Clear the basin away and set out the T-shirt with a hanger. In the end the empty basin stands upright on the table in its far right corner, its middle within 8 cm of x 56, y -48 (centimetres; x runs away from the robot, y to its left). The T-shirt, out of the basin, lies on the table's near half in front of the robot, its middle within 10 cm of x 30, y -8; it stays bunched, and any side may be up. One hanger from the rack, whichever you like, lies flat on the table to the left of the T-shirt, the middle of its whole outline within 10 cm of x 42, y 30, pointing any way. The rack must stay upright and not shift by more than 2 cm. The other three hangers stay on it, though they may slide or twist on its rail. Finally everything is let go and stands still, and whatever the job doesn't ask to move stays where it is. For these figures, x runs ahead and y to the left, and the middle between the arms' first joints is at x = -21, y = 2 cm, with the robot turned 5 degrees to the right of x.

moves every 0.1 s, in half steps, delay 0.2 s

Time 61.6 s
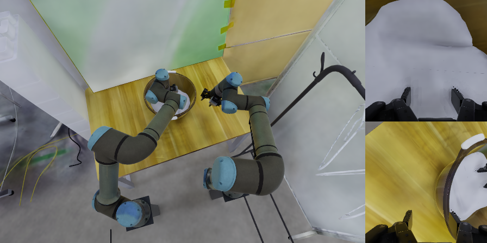C565 R542755402466593516417462541059 L475787418500600501519501402065

L502528499
L501528497
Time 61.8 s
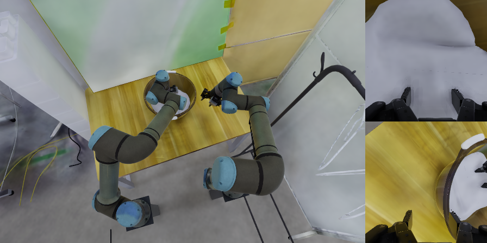C565 R542755402466593516417462541059 L475790418500600501519501402065

L501530497
L501532497
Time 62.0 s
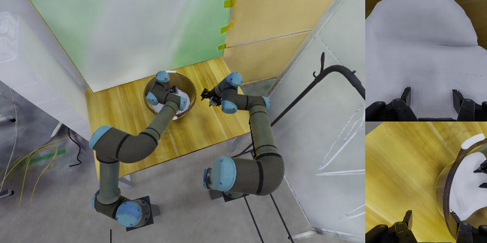C565 R542755402466593516417462541059 L475792418500600501519501402065

L502534499
L502536499
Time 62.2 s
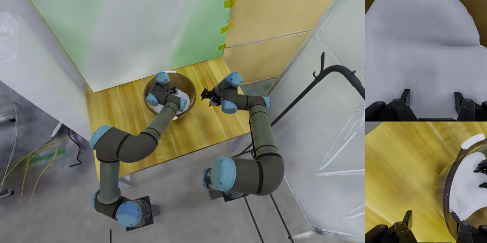C565 R542755402466593516417462541059 L475794418500600501519501402065

L502526499498500501460
L502514499498500501460
